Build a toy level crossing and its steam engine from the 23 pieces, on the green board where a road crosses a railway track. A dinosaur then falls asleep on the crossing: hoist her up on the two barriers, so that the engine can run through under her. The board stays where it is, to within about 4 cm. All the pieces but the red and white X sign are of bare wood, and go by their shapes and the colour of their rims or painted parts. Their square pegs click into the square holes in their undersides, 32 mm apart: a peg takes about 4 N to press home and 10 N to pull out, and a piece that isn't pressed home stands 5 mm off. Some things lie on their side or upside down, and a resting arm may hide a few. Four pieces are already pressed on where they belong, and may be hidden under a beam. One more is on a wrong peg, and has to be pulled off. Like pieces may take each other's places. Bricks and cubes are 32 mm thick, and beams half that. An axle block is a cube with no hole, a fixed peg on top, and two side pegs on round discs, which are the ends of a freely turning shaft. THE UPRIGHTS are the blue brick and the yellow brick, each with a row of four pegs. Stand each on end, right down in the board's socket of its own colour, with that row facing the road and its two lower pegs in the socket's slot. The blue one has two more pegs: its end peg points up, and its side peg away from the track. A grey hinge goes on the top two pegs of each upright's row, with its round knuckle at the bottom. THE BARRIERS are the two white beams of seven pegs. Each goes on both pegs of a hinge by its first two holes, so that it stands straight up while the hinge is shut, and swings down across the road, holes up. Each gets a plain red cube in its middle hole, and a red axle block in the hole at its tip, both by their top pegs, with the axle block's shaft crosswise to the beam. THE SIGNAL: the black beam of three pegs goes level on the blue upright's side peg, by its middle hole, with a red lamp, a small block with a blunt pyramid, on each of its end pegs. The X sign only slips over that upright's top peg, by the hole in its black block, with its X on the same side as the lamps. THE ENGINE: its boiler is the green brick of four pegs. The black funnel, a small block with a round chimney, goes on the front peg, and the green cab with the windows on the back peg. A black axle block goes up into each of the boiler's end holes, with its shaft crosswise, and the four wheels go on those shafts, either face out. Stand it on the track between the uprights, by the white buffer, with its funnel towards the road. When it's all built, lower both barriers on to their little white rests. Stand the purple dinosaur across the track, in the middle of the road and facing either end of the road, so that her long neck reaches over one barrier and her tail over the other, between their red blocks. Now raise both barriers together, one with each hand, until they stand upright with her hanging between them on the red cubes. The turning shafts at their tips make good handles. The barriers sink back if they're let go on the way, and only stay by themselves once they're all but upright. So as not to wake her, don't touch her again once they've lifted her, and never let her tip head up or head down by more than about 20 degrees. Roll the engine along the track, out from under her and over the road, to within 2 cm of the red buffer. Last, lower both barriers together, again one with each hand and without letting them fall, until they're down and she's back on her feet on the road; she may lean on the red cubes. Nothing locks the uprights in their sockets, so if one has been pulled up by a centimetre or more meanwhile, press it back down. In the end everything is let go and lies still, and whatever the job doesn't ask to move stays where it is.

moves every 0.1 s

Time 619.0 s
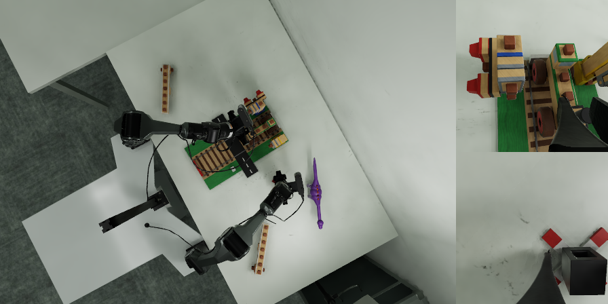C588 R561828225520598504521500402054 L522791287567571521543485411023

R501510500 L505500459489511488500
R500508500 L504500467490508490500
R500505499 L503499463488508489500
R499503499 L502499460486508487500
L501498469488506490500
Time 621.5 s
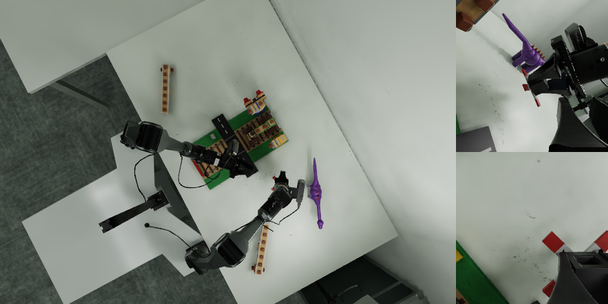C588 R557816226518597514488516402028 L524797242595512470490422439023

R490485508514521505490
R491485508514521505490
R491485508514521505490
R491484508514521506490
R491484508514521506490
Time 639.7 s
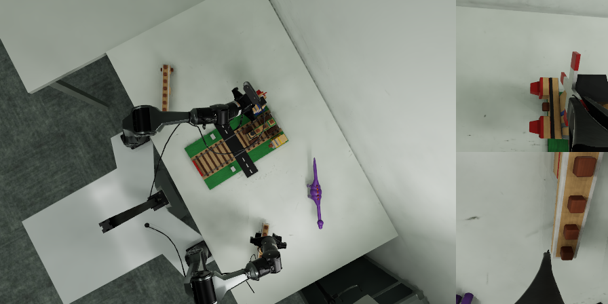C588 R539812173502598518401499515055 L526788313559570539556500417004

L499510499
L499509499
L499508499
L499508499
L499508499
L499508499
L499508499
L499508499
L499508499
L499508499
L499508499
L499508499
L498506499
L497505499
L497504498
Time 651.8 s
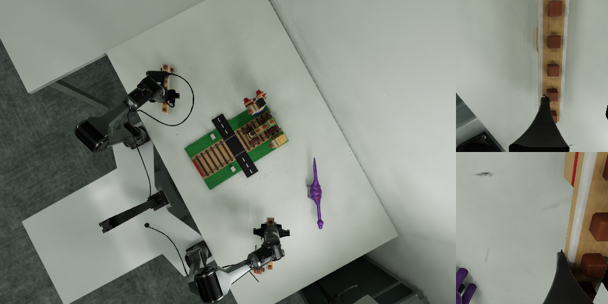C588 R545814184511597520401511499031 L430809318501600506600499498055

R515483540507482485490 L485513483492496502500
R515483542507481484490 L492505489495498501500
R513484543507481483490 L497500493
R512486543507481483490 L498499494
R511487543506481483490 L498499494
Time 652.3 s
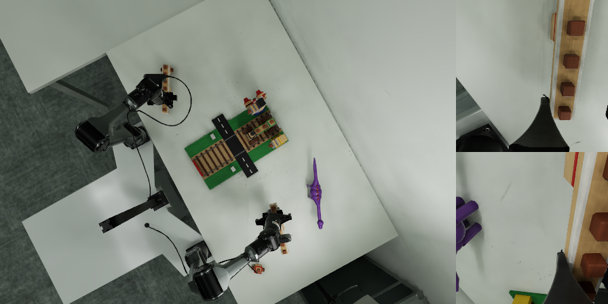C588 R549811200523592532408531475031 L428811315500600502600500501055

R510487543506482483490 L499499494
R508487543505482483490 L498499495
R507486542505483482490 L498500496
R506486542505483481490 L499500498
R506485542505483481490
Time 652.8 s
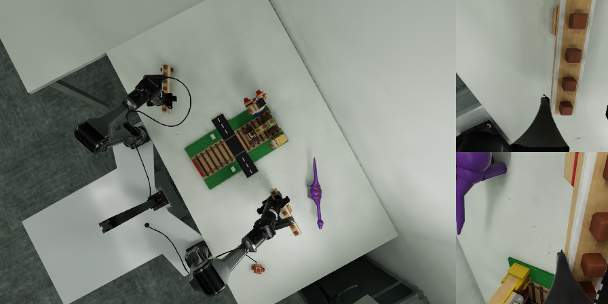C588 R551808216532584544426551456031 L427811314500600500600500501055

R504486541504484480490
R502487539503484480490
R502486538502485479490
R501487536502486479490
R499488535501487478490
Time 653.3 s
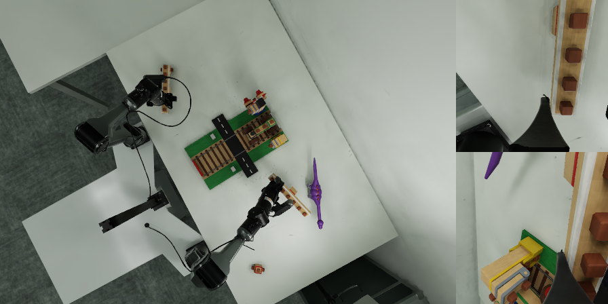C588 R550806232540574554453567443031 L427811314500600500600500501055

R499488534500488477490
R498488532500488477490
R497487531499488476490
R495486530498488476490
R494486530498488475490
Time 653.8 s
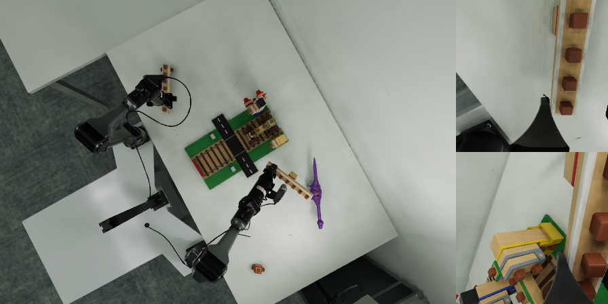C588 R547804245549562561484575436031 L427811314500600500600500501055

R493485529498489475490
R493486526499491477490
R493486523499493477490
R493486521498493477490
R494487518497494478490
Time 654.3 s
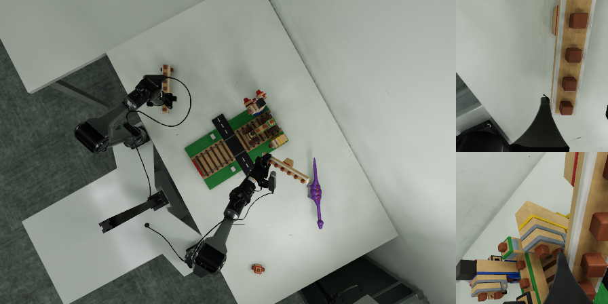C588 R542802256556550567515573433031 L427811314500600500600500501055

R494487516497496478490
R494488514496497478490
R494488512495497478490
R495489510495498479490
R495490509494499479490
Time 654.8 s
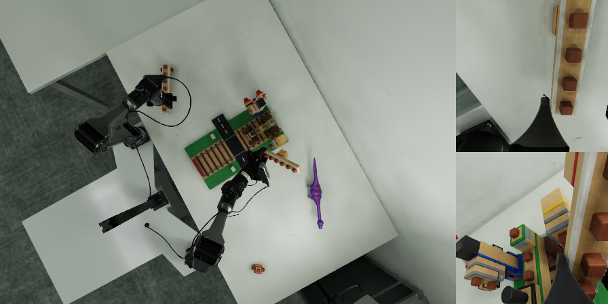C588 R538801262563539567538560430031 L427811314500600500600500501055

R496491507494500479490
R496491506493500479490
R496490504493501479490
R496491504492501479490
R497492503492502479490
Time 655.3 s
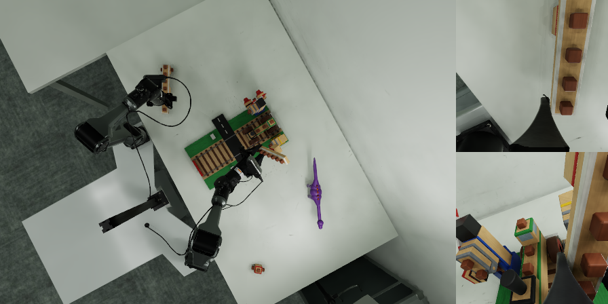C588 R535801265570530565553539425031 L427811314500600500600500501055

R498493502491503478490
R500494500490504479490
R501494500490505479490
R506497500490506481490
R509498499491506482490
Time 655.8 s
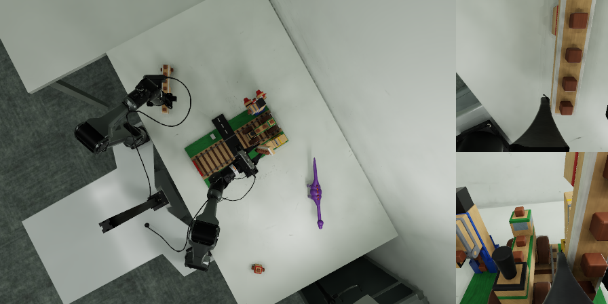C588 R533804265578522559558511419031 L427811314500600500600500501055

R512499498494506487490
R513497498497505492490
R512495499499504496490
R511494499500504497490
R512495498500504497490
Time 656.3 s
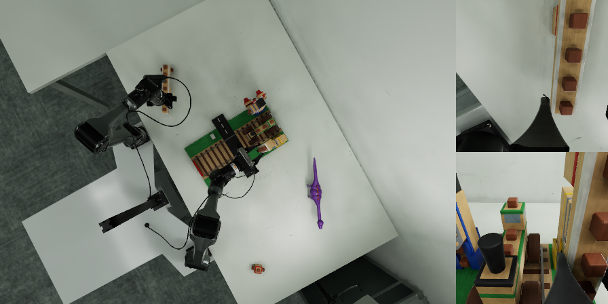C588 R535807266581520555556501417031 L427811314500600500600500501055

R513496497500504497490
R513496497501504497490
R511493498501504498490
R508490498502503498490
R507488498502503498490
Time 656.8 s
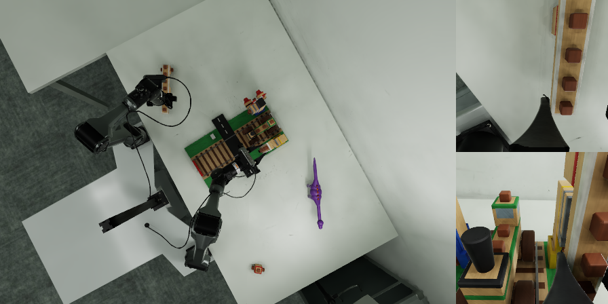C588 R537809265582521553555499416031 L427811314500600500600500501055

R506489498503502498490
R506489499503502498490
R506489499503502498490
R505489499503502498490
R503492499
R502494499
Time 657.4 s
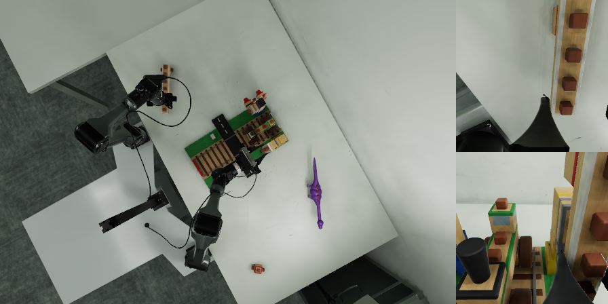C588 R539808265583519552553499415031 L427811314500600500600500501055

R501496500
R501497500
R500498500
hold
hold
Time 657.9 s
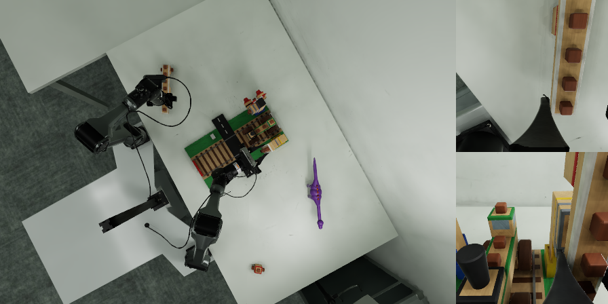C588 R539807265583518552553500415031 L427811314500600500600500501055

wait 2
R492490501501498499490 L500508499497501500500
R485479502503495499490 L499517499494501500500
R481468499506493501490 L500522499492501500500
R479464497508491504490 L499523498492501500500
R482474499506492504490 L500517499495501499500
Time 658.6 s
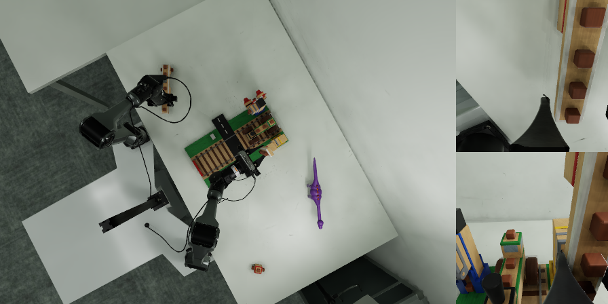C588 R536794263581513557556508418031 L427817314499600492600501500055

R486482500507492509490 L500514499495501499500
R489487499509491514490 L501513499495500500500
R492490499511491519490 L500513499494500500500
R497493498512492520490 L500512499495500500500
R501498498511494521490 L500512500496500499500
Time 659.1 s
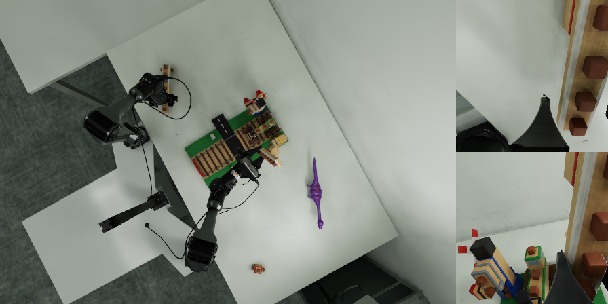C588 R534786262574517565558534426031 L427821313499599484600501500055

R503501498510495522490 L501512499
R504504497509496523490 L500509499
R505505496508497523490 L500507499
R507506496508498523490 L499505498
R508505495508498523490 L499504498
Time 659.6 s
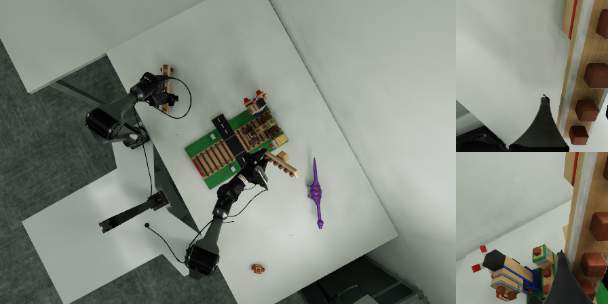C588 R538785259566529569543561434031 L427822314500599483600500500055

R509506493507499523490 L499504498500500501460
R509507492506500523490 L499504498500500501460
R510510489505502523490 L499503499500500500460
R512511487504503524490 L499502499500500500470
R512513484503505524490 L499502499500500500470
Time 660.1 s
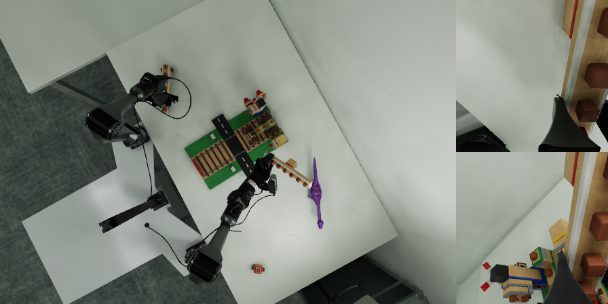C588 R544788254559541569516578440031 L427823313500599483600500500031

R513513482502506524490 L500502499500500500470
R512514480501506523490 L500502499
R512514478502507524490 L499502499
R510514477502508524490 L499494499503500501490
R509514477502508524490 L499487499506500501490
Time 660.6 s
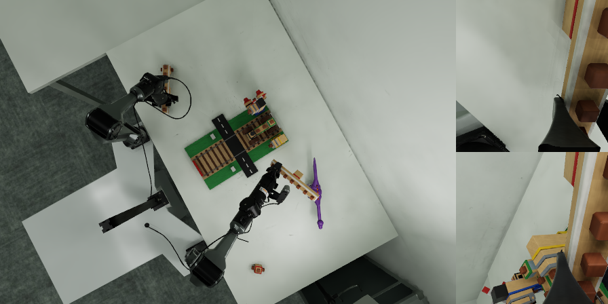C588 R551792245552556565483581444031 L427823313500599484600500501031

R508514476501509524490 L499482499508500501490
R508515475500509523490 L501478502510500499490
R507516472499510522490 L509480505509503496490
R506517470499510522490 L517482507508505494490
R505517469498511522490 L531484509509509490490
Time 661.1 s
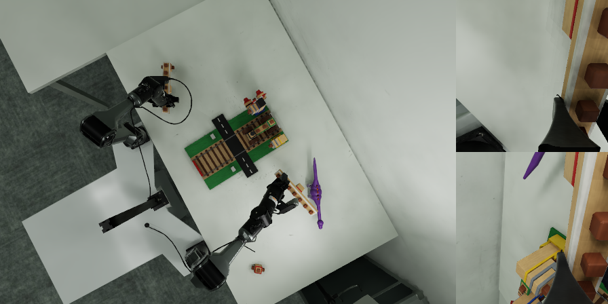C588 R556796234544568559451573452031 L430818313502600493600498498031

R505517469498511521490 L542485511511512486490
R501514478497508515490 L536487510510510487490
R500515477496508515490 L539488509510511486490
R501516474496509516490 L543488507510512485490
R500515477496508514490 L539488506509510487490
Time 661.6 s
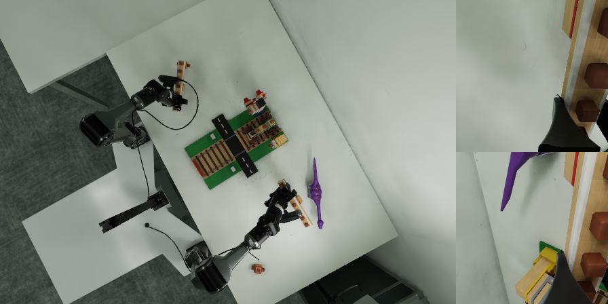C588 R558798224538577552430560461031 L443817315517599502597484482031

R500517475496509515490 L542488505509510486490
R499519473496510516490 L546488504510511485490
R499518475496509515490 L541488503509510487490
R498519473495510515490 L543487502509510486490
R497519471495511516490 L546486500510510485490
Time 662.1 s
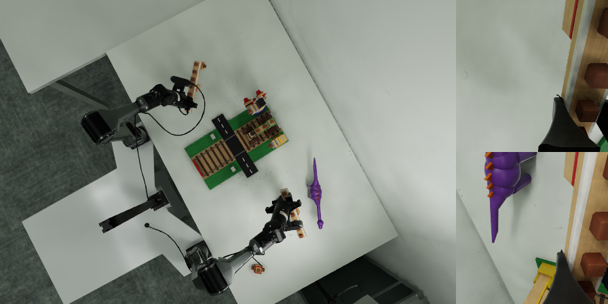C588 R560802214532583545416547472031 L457816314532594507590472467031

R496518475495509514490 L541487501509509486490
R495518473495510515490 L543485499510509485490
R495519471495511516490 L546484497511510484490
R494518474495510514490 L541485497510509486490
R493519471494511515490 L542483496511509485490
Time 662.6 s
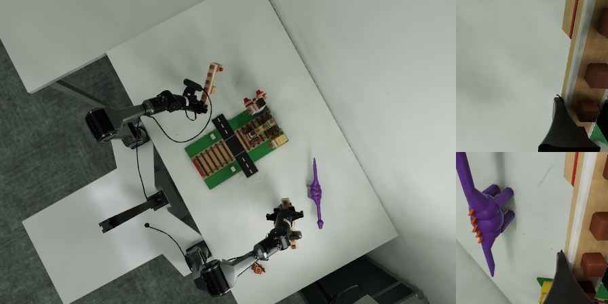C588 R560805204526589537407533486031 L472814312548587512580462453031

R492519469494512516490 L544482494513509484490
R492517473495510515490 L538483495511507486490
R490519471494511515490 L539482494513507486490
R489521469494513516490 L541481492514507485490
R489519474494511514490 L535482493512506487490
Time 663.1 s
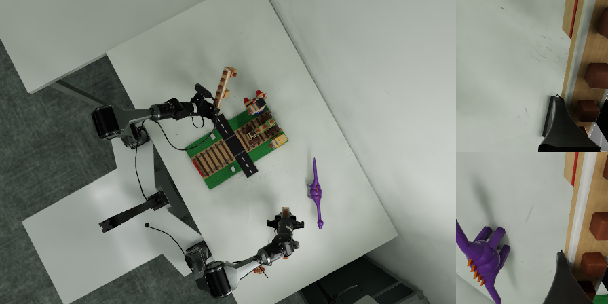C588 R560809193519594529402520502031 L486811308563575518568458439031

R486522472494511516490 L535480491513506485490
R483525469494512518490 L538478487514506484490
R484522474494510515490 L532479489512505486490
R483526477494508514490 L531478488513505486490
R481530480494506513490 L532476486514506484490
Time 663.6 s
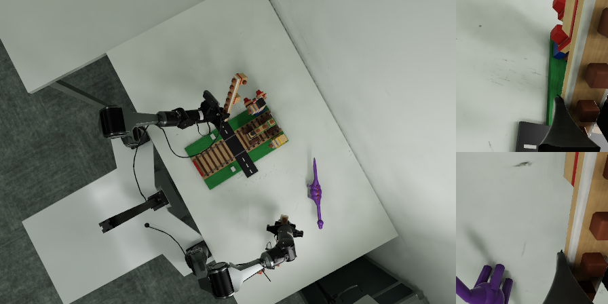C588 R558814185512597523402508515031 L497808303575562523556458428031

R482527484495504512490 L533474484517506483490
R485520489496502509490 L532473483519505483490
R488512494497500507490 L528474485521504484490
R489510495497500506490 L525475488521502485490
R489510495498500506490 L521476490521500486490
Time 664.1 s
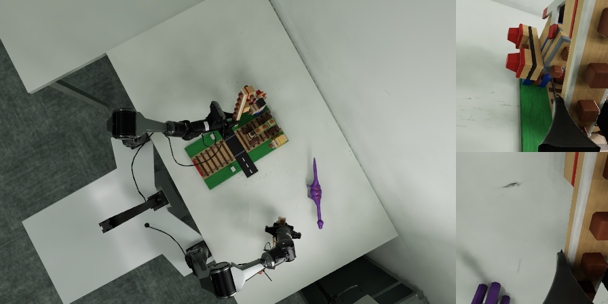C588 R556817182508598521402504518031 L507804296586542530544470415031

R489510496498499506490 L519476491521499487490
R490508496498499505490 L517478494523497488490
R493505497498499504490 L517480497524495489490
R496503498 L516485506522492491490
R498501500 L514489512518491492490
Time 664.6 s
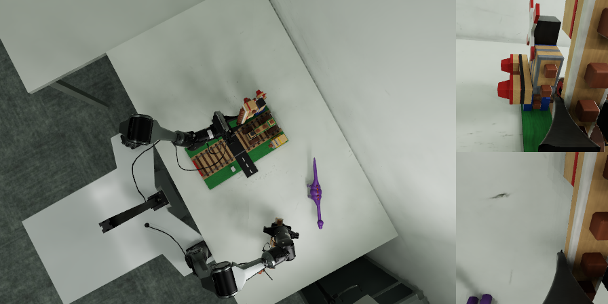C588 R554820181503598519402500517031 L512803295587524543546493411031

L511490512512493494490
L508490510507495495490
L508490508503496496490
L507490508502497496490
L507491508501497496490
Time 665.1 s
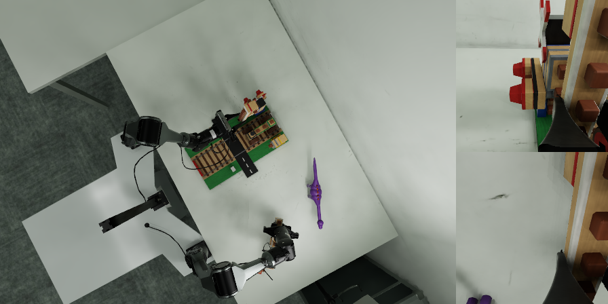C588 R554820181503598518402500518031 L514806298584521550551500414031

L507491508501497496490
L507491509501497496490
L507490510501497496490
L506488507501497496490
L506486505501498495490
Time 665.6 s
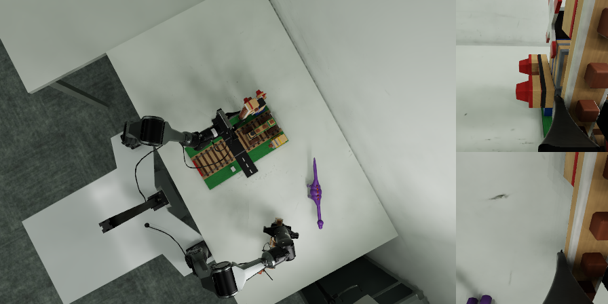C588 R554820181503598518402500518031 L514808301582522552553501416031

L506486503501499495490
L506485502501499495490
L506485501501500495490
L506485501501500495490
L504487501501500496490
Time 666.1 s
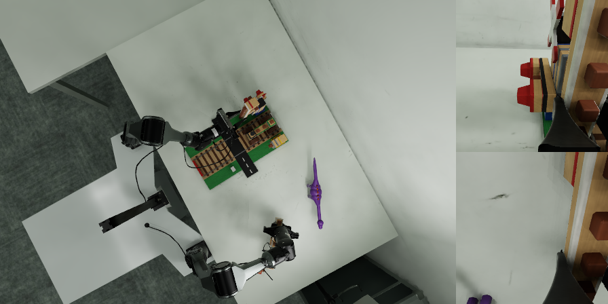C588 R554820181503598518402500518031 L515807301582520553554501416031

L503490500501500497490
L502493500
L501495499
L501496499
L500497499
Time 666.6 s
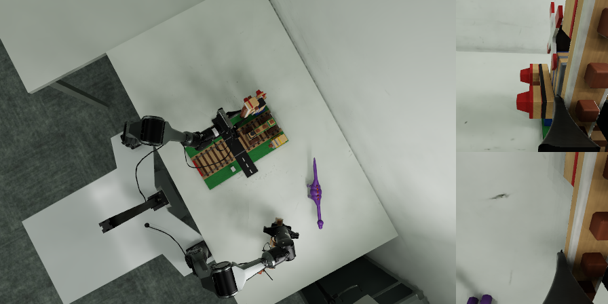C588 R554819181503598518402500518031 L515805302582518554555500416031

hold
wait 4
L501501500
L502501500499500501490
L505501501
L507501501
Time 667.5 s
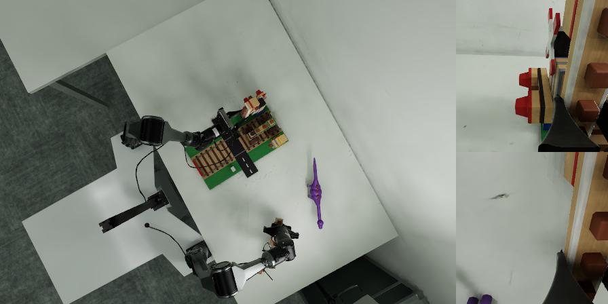C588 R554819181503598518402500518031 L516803302583517554554500416031

L505503501
L502506501
L501508501498501502490
L500508501498501502490
L500508501498500502490
